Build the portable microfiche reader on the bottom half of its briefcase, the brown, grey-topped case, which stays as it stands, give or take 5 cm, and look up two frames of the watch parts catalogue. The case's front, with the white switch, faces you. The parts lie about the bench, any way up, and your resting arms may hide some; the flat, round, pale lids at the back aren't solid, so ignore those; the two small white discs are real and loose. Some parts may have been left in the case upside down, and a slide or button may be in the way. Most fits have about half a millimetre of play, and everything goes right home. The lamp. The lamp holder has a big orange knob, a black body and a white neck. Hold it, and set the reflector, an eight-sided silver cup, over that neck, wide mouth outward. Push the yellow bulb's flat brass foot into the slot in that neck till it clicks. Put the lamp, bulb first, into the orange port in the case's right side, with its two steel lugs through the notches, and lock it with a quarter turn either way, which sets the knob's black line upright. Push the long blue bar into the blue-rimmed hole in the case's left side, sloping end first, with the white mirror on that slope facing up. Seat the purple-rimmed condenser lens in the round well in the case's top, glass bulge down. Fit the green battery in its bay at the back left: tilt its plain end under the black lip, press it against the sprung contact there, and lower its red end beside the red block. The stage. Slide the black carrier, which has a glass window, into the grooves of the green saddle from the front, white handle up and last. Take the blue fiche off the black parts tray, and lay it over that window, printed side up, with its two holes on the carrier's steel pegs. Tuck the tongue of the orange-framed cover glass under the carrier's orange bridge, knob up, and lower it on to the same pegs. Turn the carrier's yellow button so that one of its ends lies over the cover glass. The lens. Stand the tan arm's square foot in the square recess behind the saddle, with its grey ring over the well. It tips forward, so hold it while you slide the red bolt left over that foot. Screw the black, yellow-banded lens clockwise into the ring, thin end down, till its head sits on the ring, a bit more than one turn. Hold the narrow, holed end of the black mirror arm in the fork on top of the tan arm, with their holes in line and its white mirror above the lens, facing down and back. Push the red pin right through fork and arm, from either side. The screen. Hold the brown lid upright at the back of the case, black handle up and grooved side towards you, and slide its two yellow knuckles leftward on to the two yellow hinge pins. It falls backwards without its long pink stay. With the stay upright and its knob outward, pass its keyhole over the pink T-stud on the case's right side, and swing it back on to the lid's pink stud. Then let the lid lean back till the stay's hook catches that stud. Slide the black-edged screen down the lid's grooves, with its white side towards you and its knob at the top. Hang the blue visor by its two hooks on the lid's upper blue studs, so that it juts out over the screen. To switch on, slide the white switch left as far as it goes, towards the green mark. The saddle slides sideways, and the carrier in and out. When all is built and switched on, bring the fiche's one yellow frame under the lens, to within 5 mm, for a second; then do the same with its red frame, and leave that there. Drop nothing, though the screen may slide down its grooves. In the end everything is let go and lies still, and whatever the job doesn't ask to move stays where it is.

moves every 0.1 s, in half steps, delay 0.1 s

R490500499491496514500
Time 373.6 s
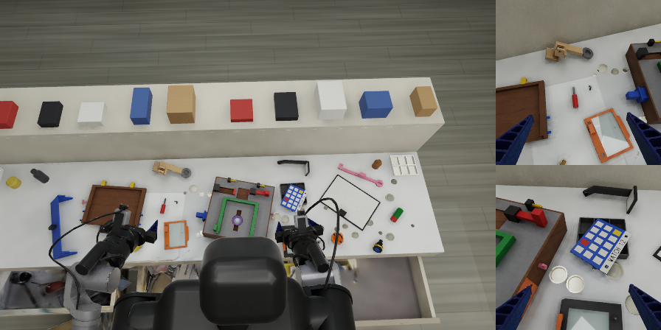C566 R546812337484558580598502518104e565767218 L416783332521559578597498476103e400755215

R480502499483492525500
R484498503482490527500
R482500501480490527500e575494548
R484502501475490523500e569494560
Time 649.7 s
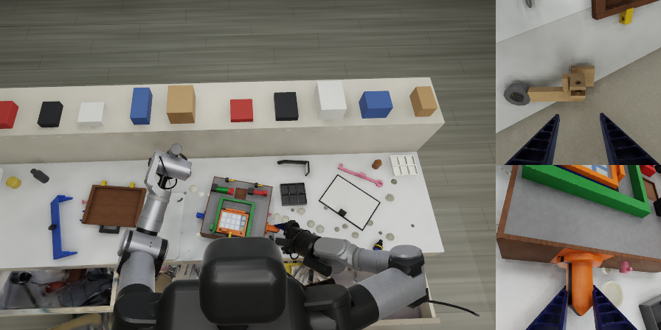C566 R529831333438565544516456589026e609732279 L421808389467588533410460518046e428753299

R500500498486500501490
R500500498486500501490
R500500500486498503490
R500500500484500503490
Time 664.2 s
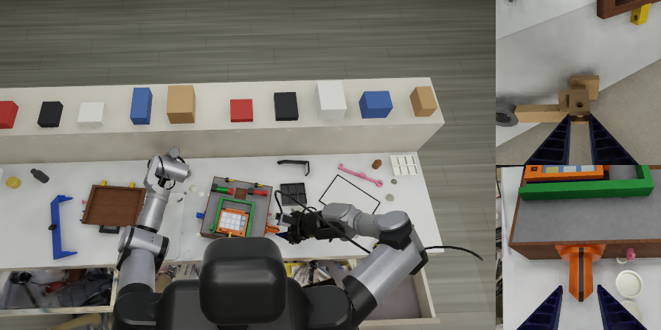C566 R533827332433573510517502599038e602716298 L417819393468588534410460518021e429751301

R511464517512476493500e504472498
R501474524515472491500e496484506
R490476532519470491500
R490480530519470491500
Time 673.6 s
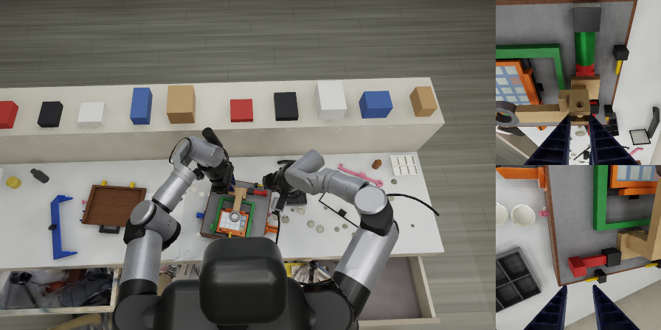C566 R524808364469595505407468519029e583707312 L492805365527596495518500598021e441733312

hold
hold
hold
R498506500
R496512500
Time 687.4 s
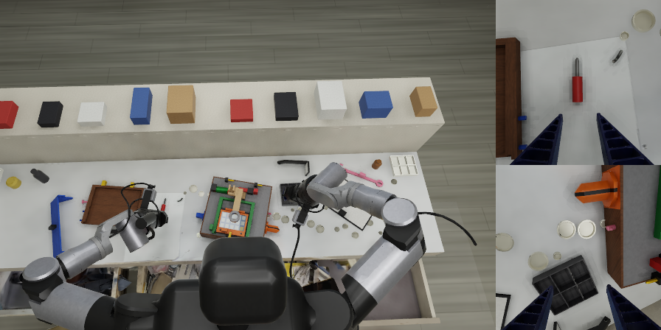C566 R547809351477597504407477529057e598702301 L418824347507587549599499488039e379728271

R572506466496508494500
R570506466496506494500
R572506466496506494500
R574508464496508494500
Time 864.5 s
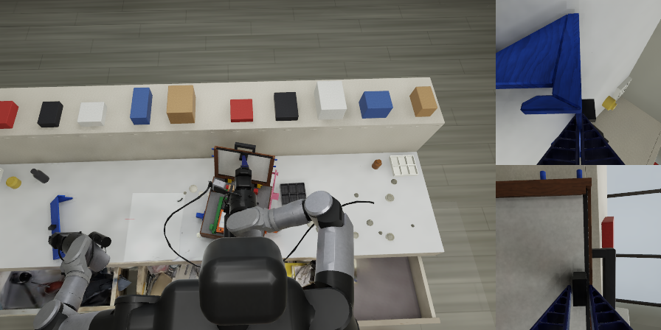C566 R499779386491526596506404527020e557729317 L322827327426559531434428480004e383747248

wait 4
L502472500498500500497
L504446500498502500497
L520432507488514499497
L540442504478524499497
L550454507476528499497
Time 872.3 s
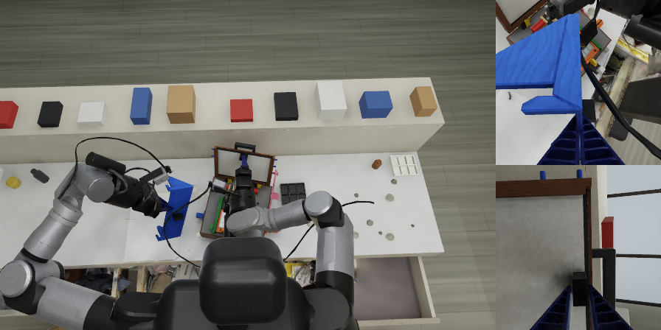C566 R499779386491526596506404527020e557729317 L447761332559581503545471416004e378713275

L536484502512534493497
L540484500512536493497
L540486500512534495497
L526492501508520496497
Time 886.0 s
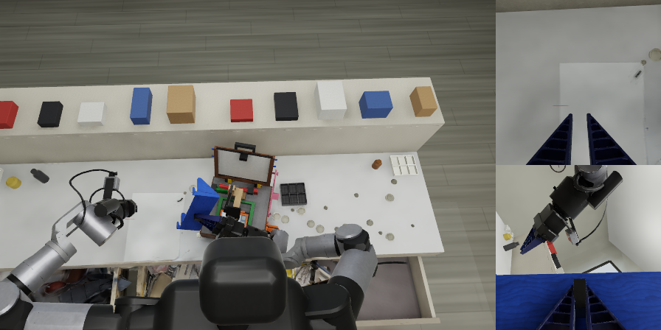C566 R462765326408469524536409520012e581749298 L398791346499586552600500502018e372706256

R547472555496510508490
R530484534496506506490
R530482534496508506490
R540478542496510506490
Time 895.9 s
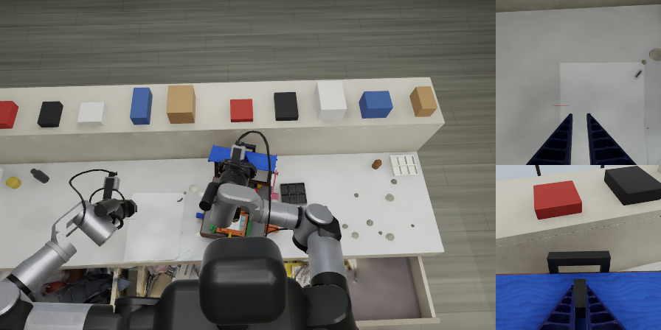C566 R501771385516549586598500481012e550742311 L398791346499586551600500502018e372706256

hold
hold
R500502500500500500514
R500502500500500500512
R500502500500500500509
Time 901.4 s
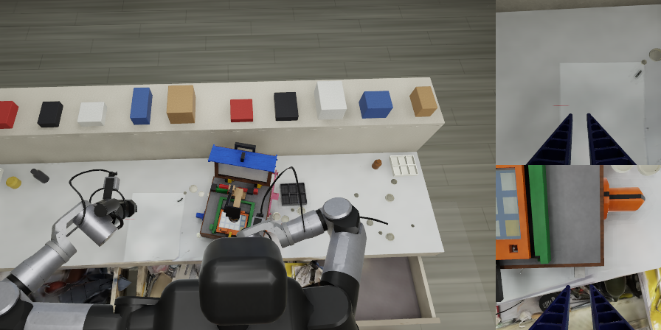C566 R511821312505596526598500481022e568734313 L398791346499586551600500502018e372706256

R500506500
hold
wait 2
R498504502
R498510504
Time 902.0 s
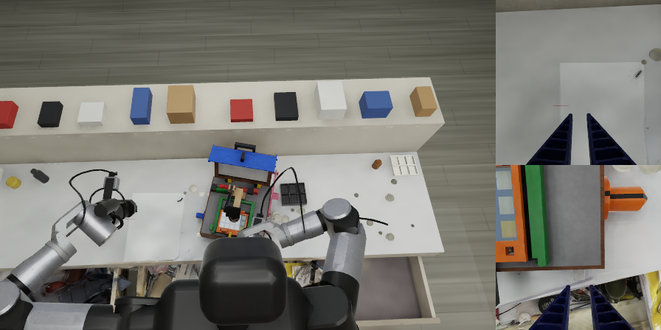C566 R512823313505596526598500481022e568734313 L398791346499586551600500502018e372706256

R500514504
R502514504
R502512504
R500512504
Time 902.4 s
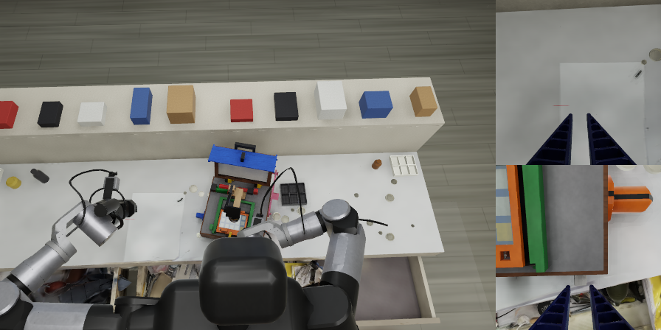C566 R512825313505596526598500481022e568735312 L398791346499586551600500502018e372706256

R500512504
R500510504
R500510504
R500512504
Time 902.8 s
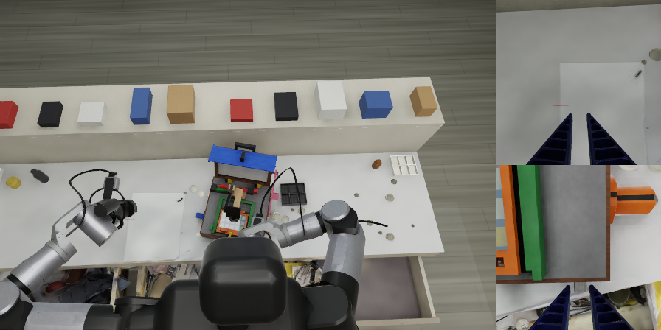C566 R512827314505596526598500481022e568736312 L398791346499586551600500502018e372706256

R502514502500498500500
R502514504
R500514504
R500510502
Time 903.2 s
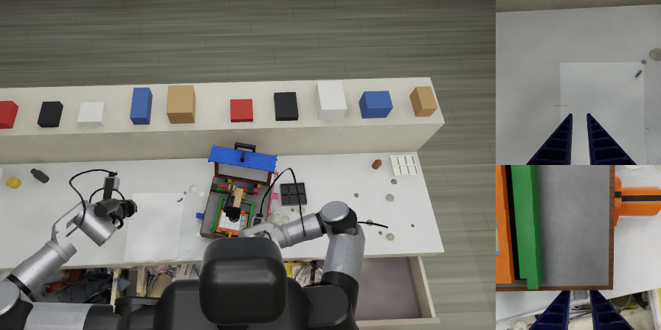C566 R512830315505596526598500482022e568737311 L398791346499586551600500502018e372706256

R494504502
R490502503
R486500503
R486500503
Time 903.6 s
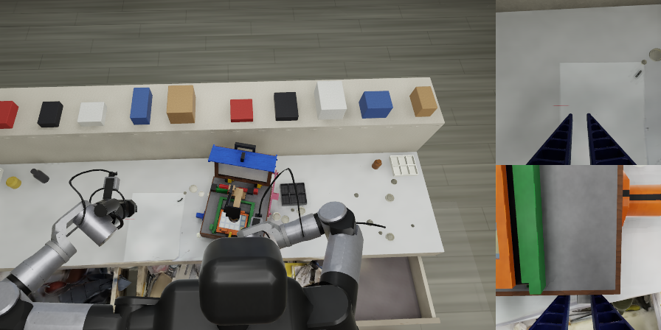C566 R511831315505596526598500482022e567738311 L398791346499586551600500502018e372706256

R486500505
R486500505
R486498505
R484496503
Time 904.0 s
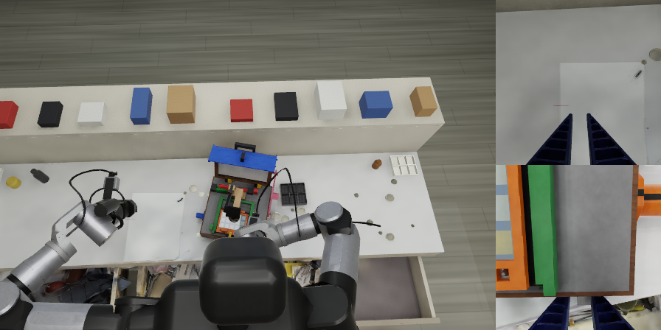C566 R508832316505596526598500482022e564739312 L398791346499586551600500502018e372706256

R484498503
R484498505e490510497
R488498503e492510496
R488498503
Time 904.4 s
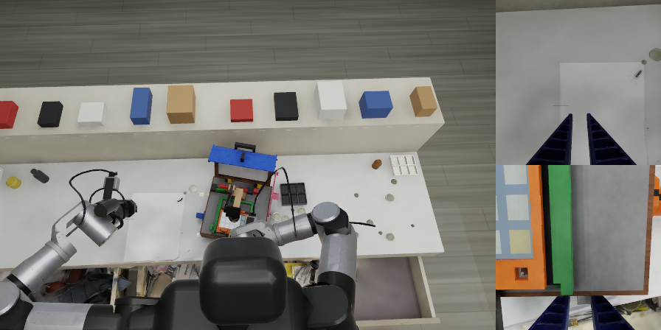C566 R506832316505596526598499483023e562740312 L398791346499586551600500502018e372706256

R490498503
R492498502
R494498502
R492498502
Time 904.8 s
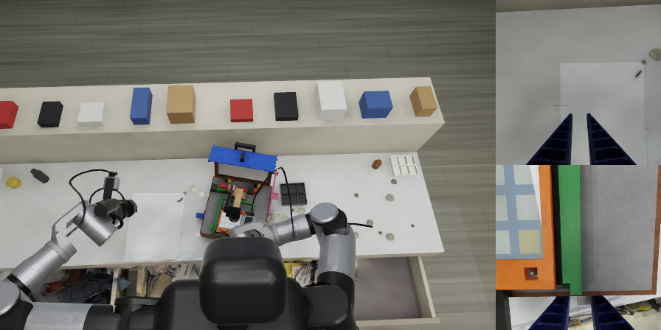C566 R504832316505596526598500482023e561740311 L398791346499586551600500502018e372706256

R494498502
R494498502
R496498502
R496498502
R496498502
R496498502
R496498502
R496498502
R498482496
R500464492
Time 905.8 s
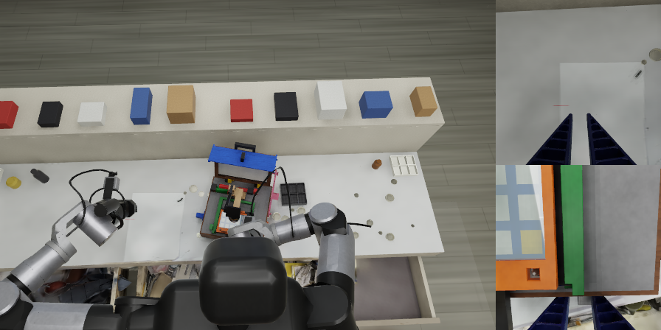C566 R504831316505596526598499482023e561740312 L398791346499586551600500502018e372706256

R497450488500500500514
R491442485500500500514
R467434484500500498508
R443428485
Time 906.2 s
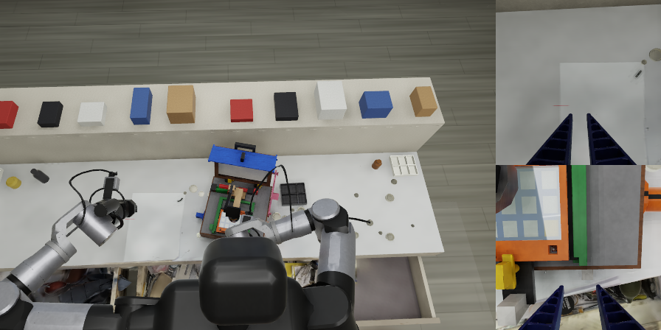C566 R501820314505596526598500482036e559736314 L398791346499586551600500502018e372706256

R429424486
R432424490
R458462498
R486500505e481468509
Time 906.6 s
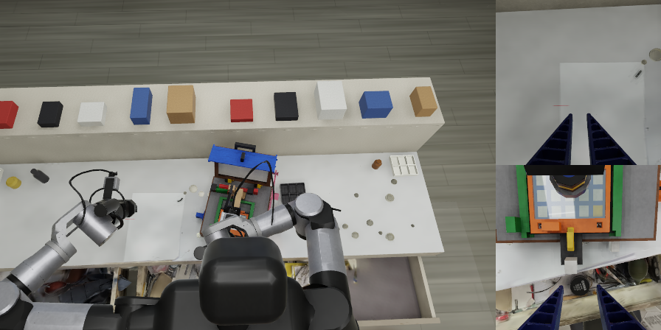C566 R487806311504597526598500483037e546731316 L398791346499586551600500502018e372706256

R502516504e493468510
R504512508
R504514506
R500512504
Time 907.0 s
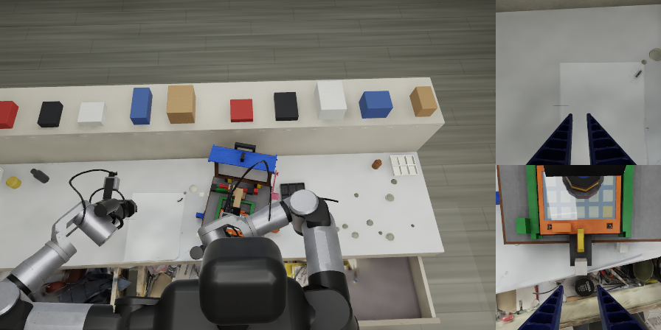C566 R485807312504596526598500482037e543727317 L398791346499586551600500502018e372706256

R502508502e496490502
R506506500e500488504
R508504500
R508504500
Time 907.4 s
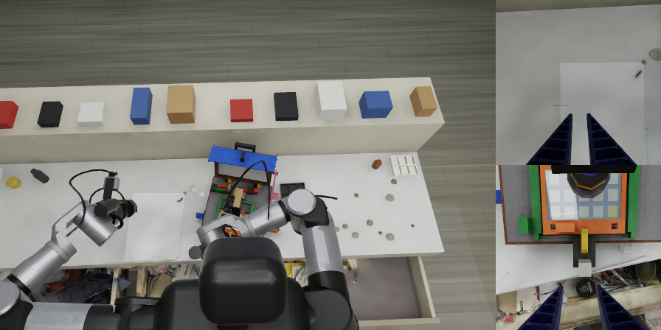C566 R484808312504596526598500483037e542726317 L398791346499586551600500502018e372706256

R508502500
R508502500
R506502500
hold
hold
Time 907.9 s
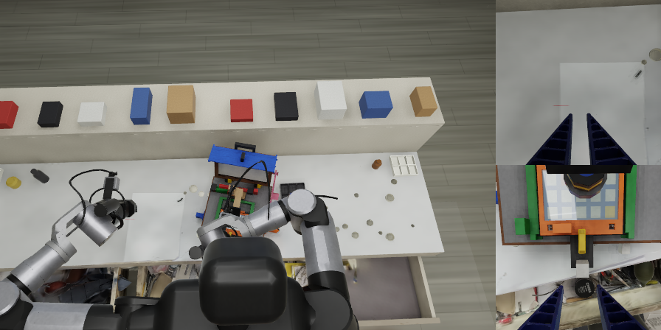C566 R485808312505596526598500482037e542726317 L398791346499586551600500502018e372706256

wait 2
R502510502
R504520504
R504526506
R504526506
R502514504
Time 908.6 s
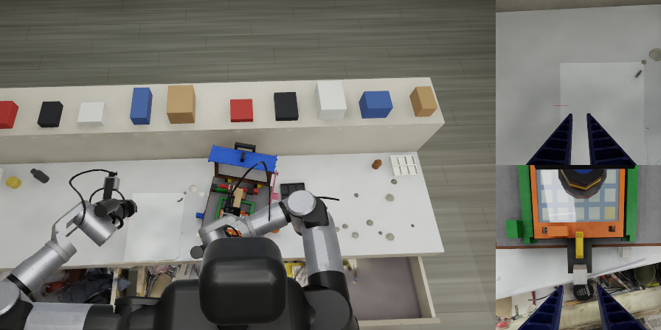C566 R486812313505596526598499482037e542728317 L398791346499586551600500502018e372706256

R502512504
R500516506
R502516504
R500508502
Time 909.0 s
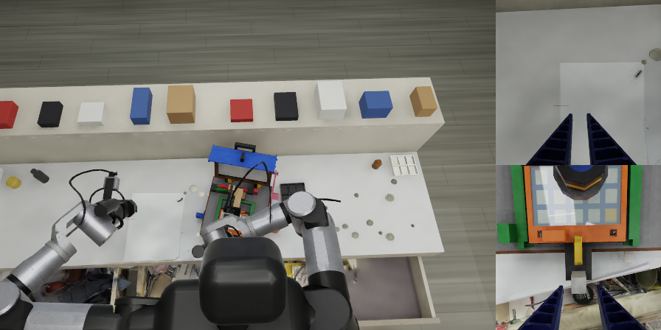C566 R486815314506596526598499482037e543729317 L398791346499586551600500502018e372706256

R500508502
R500512504
R502514504500500498500
R500512502
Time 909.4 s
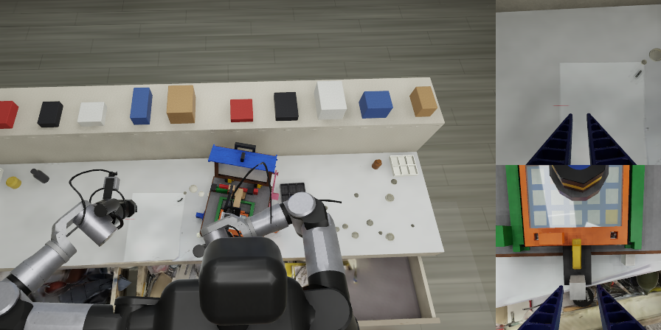C566 R487817315506596526598499482037e543730316 L398791346499586551600500502018e372706256

R498508500500500500475
R498504500500498500475
R498500500500498500486
hold
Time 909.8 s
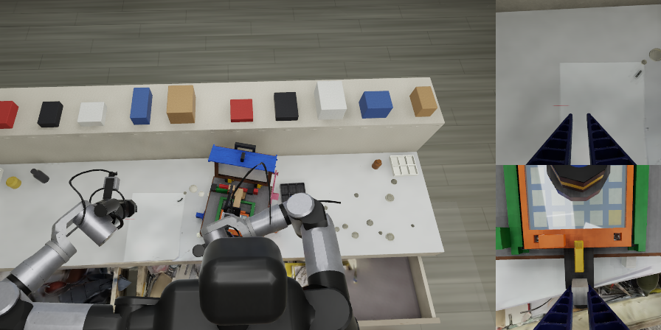C566 R487818315507596526598498482016e543731316 L398791346499586551600500502018e372706256

hold
hold
R500500500500500500506
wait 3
R496500506
R493500510
R493500512
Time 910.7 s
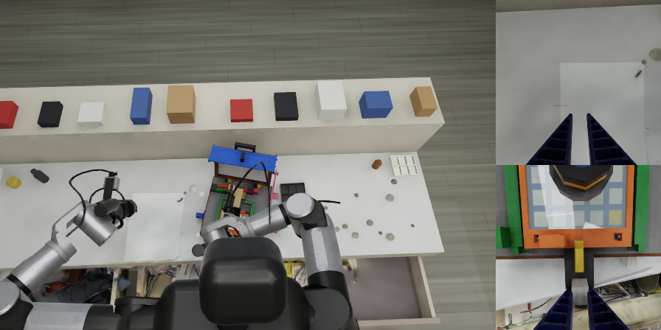C566 R486818315507596526598498482016e542731316 L398791346499586551600500502018e372706256

R493500512
R491500512
R493500512
R493500512
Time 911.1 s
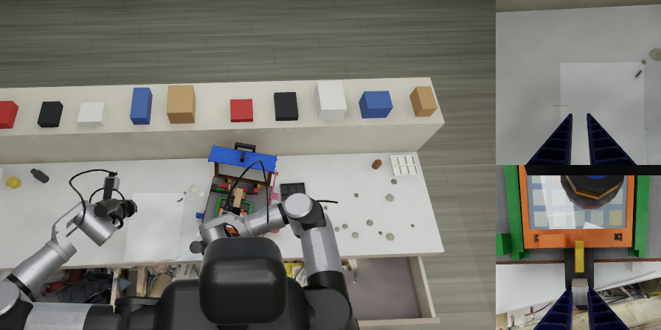C566 R485819317507596526598498482016e541730316 L398791346499586551600500502018e372706256

R491500512
R493500512
R493500512
R491500514
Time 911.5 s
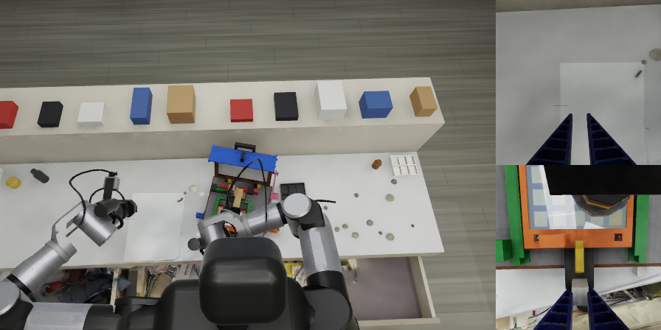C566 R484819319507596526598498482016e540730316 L398791346499586551600500502018e372706256

R493500512
R493500512
R493498514
R493498514
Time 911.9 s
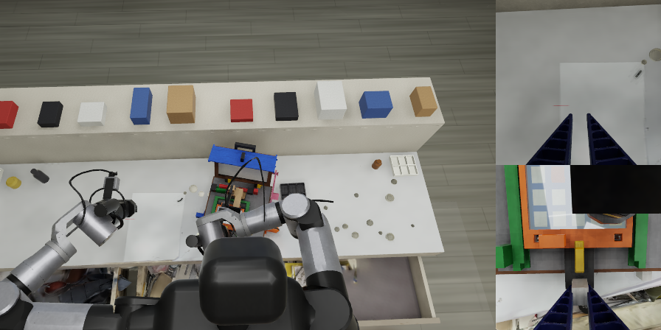C566 R482819320507596526598498482016e539730316 L398791346499586551600500502018e372706256

R493500512
R491500512
R491500512
R493500512
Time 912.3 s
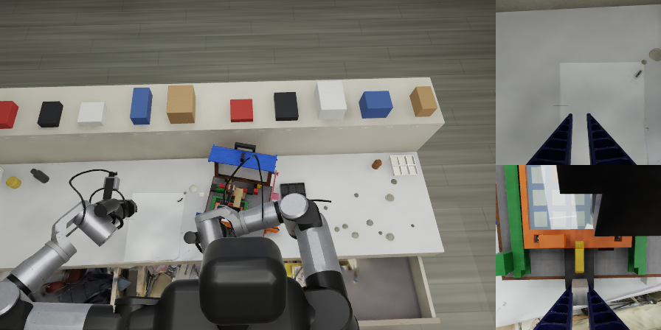C566 R481819322507596526598498482016e538730316 L398791346499586551600500502018e372706256

R491498512
R493498512
R496500508
hold
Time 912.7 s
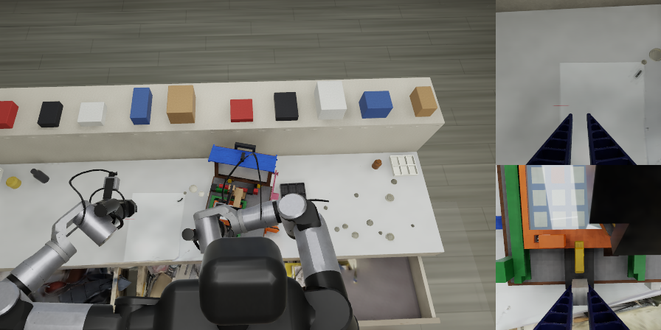C566 R480819324507596526598498482016e537730315 L398791346499586551600500502018e372706256

hold
hold
hold
hold
hold
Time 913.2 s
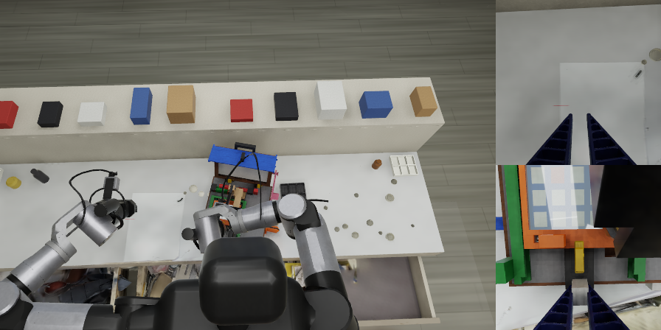C566 R479819324507596526598498482016e536730315 L398791346499586551600500502018e372706256

hold
hold
hold
hold
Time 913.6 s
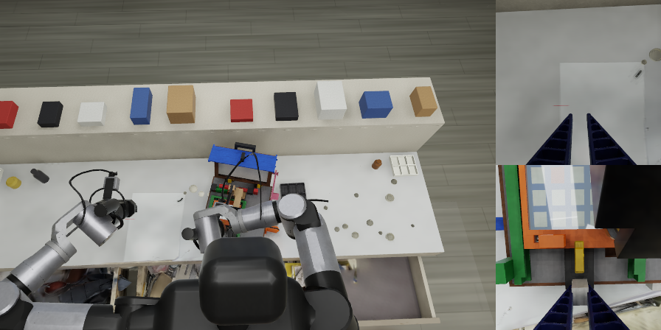C566 R479819324507596526598498482016e536730315 L398791346499586551600500502018e372706256

hold
hold
hold
hold
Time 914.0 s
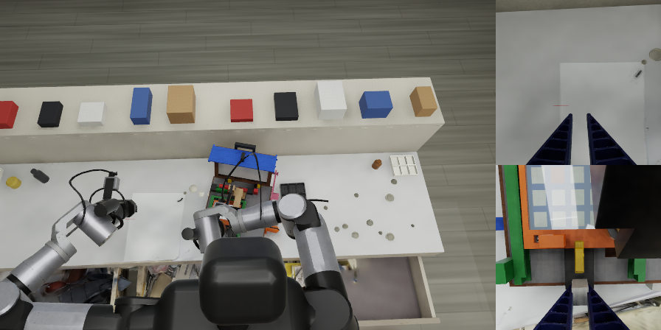C566 R479819324507596526598498482016e536730315 L398791346499586551600500502018e372706256

hold
hold
R504500496
R508500492
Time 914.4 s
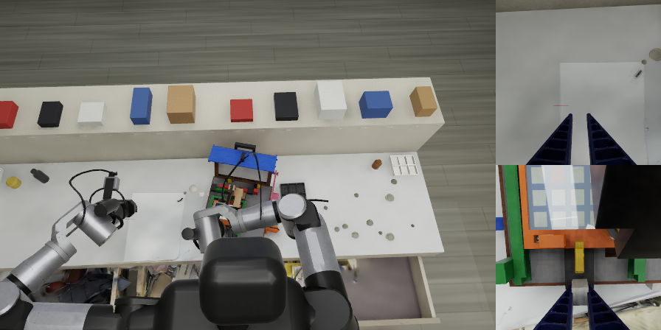C566 R479819324507596526598498482016e537730315 L398791346499586551600500502018e372706256

R509500488
R511500487
R511500485
R511500485
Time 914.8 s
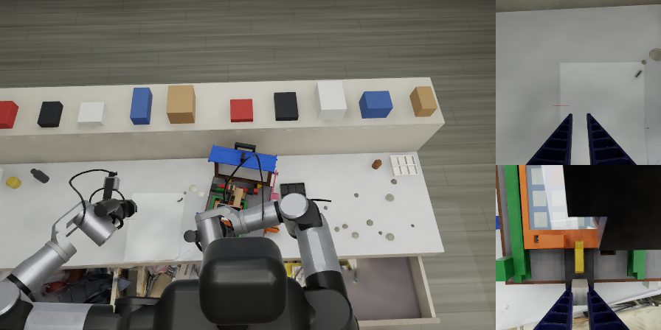C566 R481818323506596526598498482016e538730316 L398791346499586551600500502018e372706256

R509500484
R500500500
R500500500
hold
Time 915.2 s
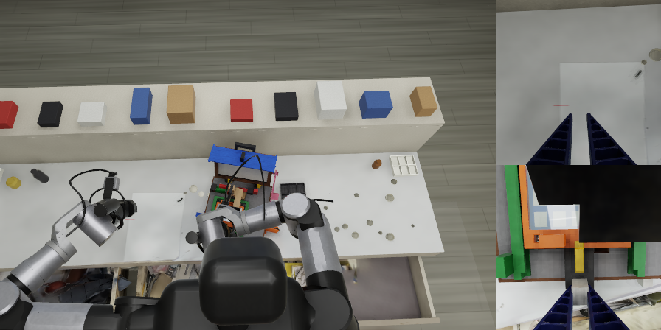C566 R482818323507596526598498482016e539730316 L398791346499586551600500502018e372706256

hold
hold
hold
R504500494
R509500490
